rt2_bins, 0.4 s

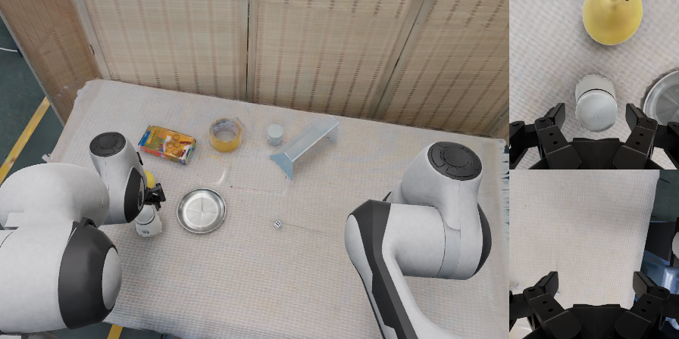R 336 -253 314, 0 -1 -100, -100 0 0, 85. L 458 308 82, 0 0 -100, 46 -89 0, 70. Camera 27 -3 1116, 49 2 -87, 8 -100 2

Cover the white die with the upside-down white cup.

0 128 128 128 128 128 128 0 128 128 127 128 128 136 44
